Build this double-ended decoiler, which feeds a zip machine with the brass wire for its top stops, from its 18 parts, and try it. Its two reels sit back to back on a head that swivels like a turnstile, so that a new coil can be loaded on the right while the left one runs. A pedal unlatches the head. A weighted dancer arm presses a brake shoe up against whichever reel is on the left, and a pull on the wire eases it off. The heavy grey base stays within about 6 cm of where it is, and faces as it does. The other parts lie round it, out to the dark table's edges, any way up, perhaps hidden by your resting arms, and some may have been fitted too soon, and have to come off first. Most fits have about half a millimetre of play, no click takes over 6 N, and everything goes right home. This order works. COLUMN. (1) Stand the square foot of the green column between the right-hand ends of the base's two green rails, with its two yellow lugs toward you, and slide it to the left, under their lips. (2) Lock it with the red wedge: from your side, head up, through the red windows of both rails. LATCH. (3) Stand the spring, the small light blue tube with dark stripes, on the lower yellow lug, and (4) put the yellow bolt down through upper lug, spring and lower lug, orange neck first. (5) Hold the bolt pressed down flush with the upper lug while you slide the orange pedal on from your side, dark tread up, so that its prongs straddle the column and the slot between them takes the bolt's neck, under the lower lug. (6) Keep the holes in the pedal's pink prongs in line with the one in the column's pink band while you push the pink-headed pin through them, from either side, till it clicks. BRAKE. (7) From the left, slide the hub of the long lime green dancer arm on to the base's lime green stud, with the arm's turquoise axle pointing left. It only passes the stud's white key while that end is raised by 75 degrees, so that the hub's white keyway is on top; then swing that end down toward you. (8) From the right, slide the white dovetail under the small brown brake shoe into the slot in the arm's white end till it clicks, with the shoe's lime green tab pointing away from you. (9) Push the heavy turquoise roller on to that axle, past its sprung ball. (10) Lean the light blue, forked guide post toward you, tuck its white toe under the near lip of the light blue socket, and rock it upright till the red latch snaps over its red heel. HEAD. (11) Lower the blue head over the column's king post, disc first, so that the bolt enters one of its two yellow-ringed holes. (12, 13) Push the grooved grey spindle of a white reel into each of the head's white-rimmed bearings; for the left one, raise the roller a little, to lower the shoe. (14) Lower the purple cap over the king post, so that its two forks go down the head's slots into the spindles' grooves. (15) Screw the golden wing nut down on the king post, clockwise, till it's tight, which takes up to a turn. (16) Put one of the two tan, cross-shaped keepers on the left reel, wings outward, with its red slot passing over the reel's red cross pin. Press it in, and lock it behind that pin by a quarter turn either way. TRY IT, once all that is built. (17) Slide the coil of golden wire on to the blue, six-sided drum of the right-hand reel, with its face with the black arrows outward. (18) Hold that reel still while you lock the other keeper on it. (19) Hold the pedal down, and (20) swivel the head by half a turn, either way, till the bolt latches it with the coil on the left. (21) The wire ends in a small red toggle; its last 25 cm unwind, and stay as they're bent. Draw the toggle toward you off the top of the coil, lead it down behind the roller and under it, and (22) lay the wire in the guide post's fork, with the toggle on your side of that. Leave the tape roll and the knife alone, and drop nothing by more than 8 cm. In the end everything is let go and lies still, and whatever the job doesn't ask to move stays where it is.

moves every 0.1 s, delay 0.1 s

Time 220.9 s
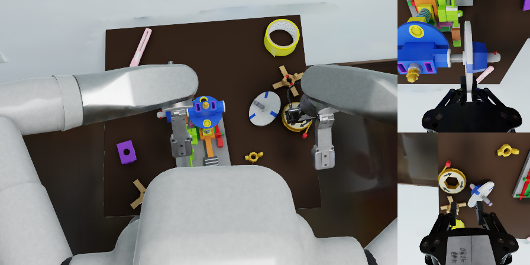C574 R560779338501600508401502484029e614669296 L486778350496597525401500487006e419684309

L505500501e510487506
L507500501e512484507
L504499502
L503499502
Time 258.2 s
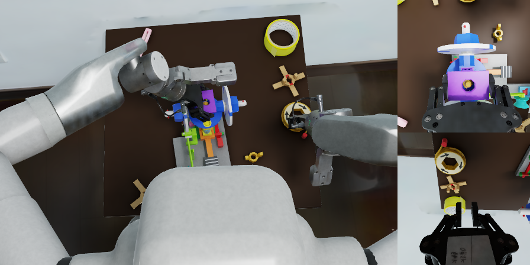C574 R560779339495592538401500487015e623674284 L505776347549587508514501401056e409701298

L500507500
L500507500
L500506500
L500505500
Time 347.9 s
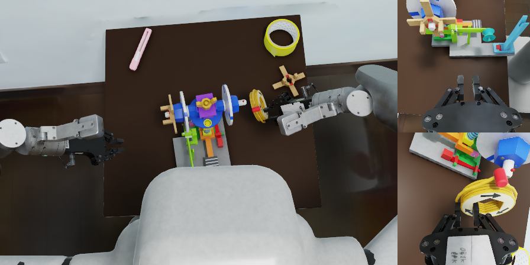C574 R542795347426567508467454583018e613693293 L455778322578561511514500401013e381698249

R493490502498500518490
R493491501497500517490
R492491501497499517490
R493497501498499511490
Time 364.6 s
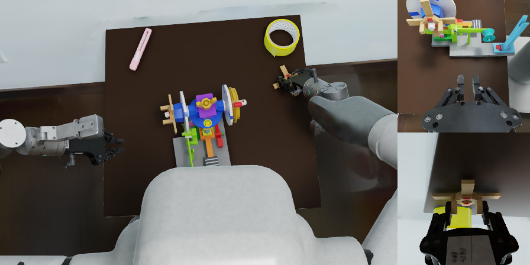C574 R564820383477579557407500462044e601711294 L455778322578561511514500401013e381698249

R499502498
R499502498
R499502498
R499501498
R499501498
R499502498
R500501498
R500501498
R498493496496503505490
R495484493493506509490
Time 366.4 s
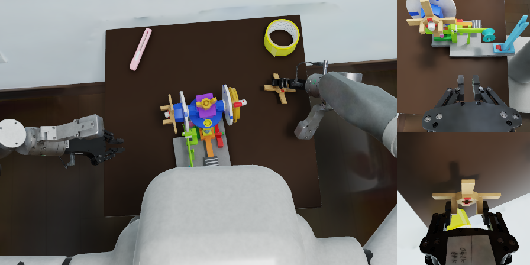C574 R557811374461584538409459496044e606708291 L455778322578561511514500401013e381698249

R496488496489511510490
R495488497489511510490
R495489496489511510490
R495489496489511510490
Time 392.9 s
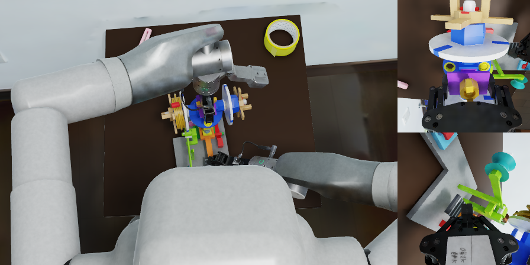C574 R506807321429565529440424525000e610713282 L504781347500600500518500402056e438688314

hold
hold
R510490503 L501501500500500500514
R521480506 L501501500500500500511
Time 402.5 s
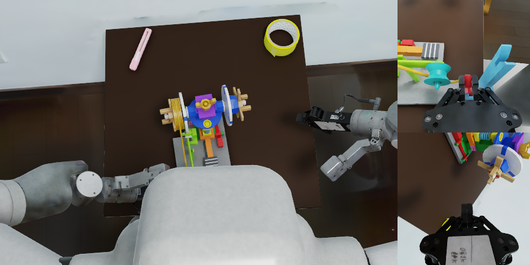C574 R558778339429565529440424525000e629684265 L493803300587549506514488402011e393708273

L500468504491500499490e488486493
L501467504496499499490
L501467502502500499490
L501469496507500500490
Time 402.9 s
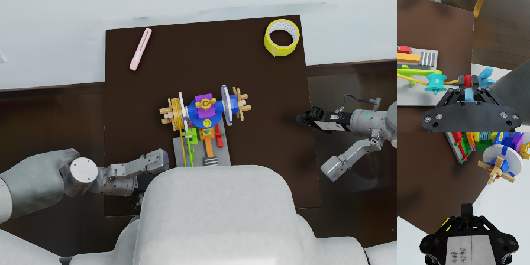C574 R558778339429565529440424525000e629684265 L493791300587549500513477404011e388702270

L501472492511500501490
L503482481512500501490
L503492473513500501490
L502498478507500500490
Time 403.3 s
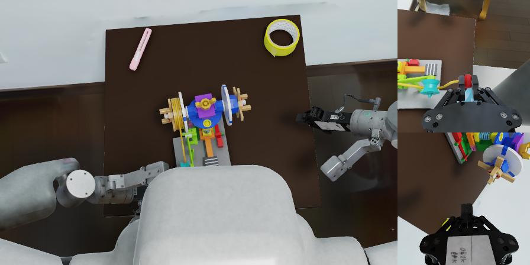C574 R558778339429565529440424525000e629684265 L494782294586550511514497401011e383696264

L502502481506500500490
L502504484510500501490
L502503483506500501490
L501506490505500500490
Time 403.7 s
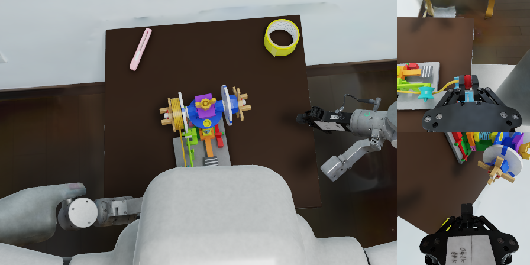C574 R558778339429565529440424525000e629684265 L495783288585550516514507401011e383696261

L501509494506500500490
L500511495505500501490
L500507497
L500506498502500501490
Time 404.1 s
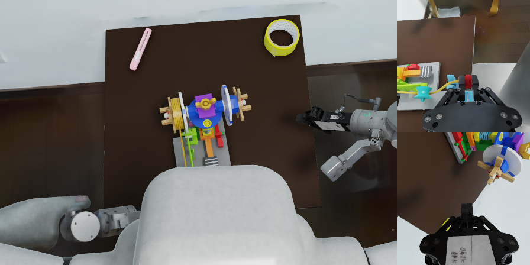C574 R558778339429565529440424525000e629684265 L495786286585549520514515402011e383698261

L500507499503500501490
L500507499
L500507499502500500490
L500508500503500500490e502507496
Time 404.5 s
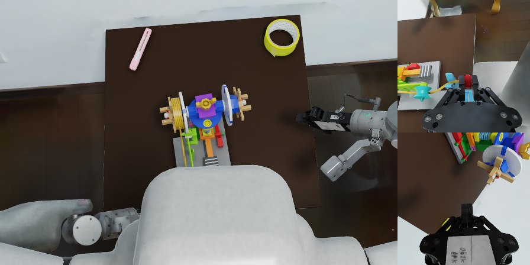C574 R558778339429565529440424525000e629684265 L495788286585548522514519403011e384699261

L499507499
L498504499
L498503500
L499503500
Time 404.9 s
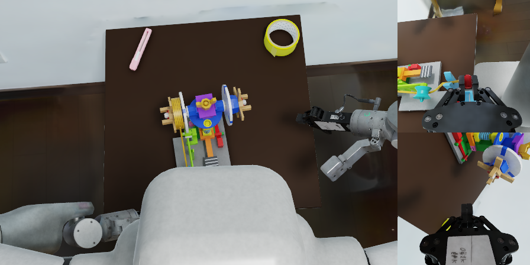C574 R558778339429565529440424525000e629684265 L496788286585548523515520403011e384701260

L499503499
L498503500
L499502500
L499502500
L499502500
hold
L500501500
L500501500500501501516
L499501500500501501516
L500499501500500500513
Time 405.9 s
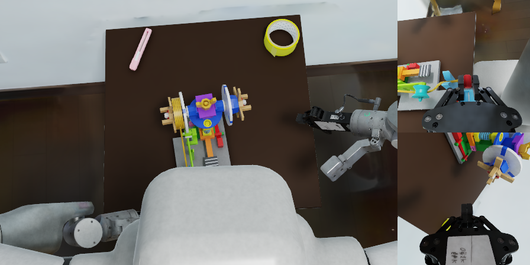C574 R558778339429565529440424525000e629684265 L495789286584549522513520403018e384701260

L501498501
L501498501
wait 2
L492494499
L483490498
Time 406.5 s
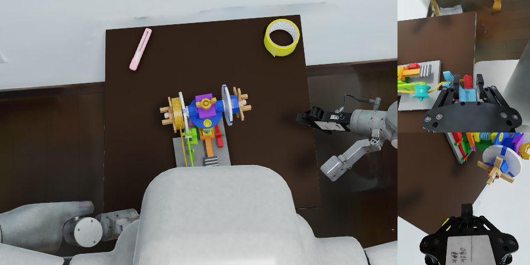C574 R558778339429565529440424525000e629684265 L495788286585549522514520403025e383699259

L480490498
L483491498
L486493498
L489495498
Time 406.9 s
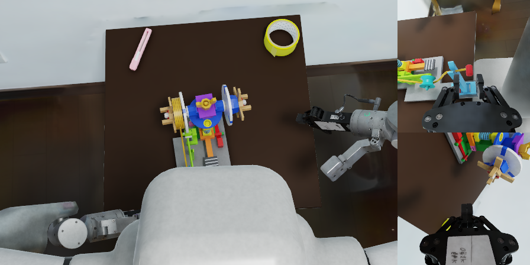C574 R558778339429565529440424525000e629684265 L488784285585549522514520403026e380693255

L491496498
L493496499
L493496499
L494496499
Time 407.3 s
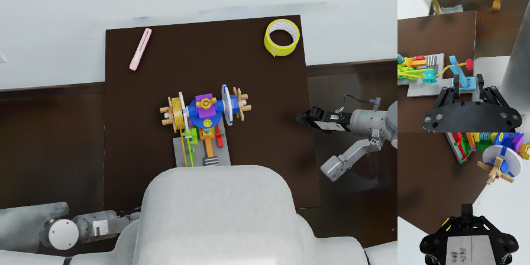C574 R558778339429565529440424525000e629684265 L484783285584549522514520403026e379690253

L493497499
L495497499
L497499499
hold
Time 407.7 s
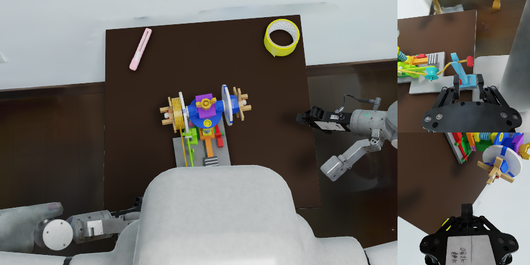C574 R558778339429565529440424525000e629684265 L483782284584549522514520403026e379688252

hold
hold
hold
hold
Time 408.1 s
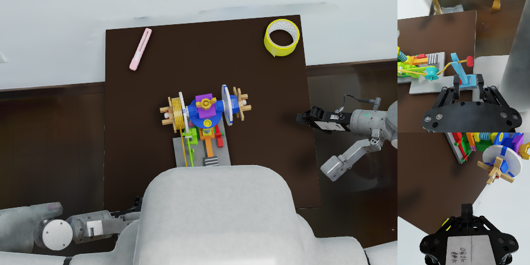C574 R558778339429565529440424525000e629684265 L483782284584549522514520403026e379688252

hold
hold
hold
hold
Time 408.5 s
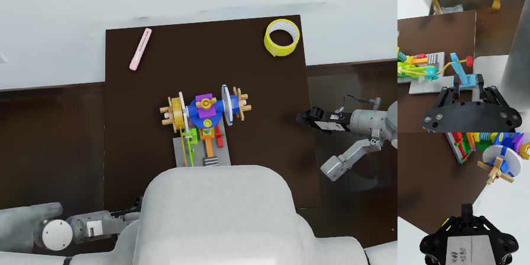C574 R558778339429565529440424525000e629684265 L483782284584549522514520403026e379688252

hold
hold
hold
hold
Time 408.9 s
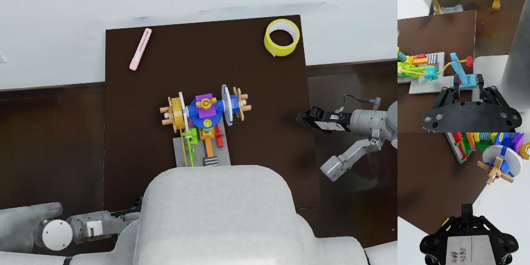C574 R558778339429565529440424525000e629684265 L483782284584549522514520403026e379688252

done
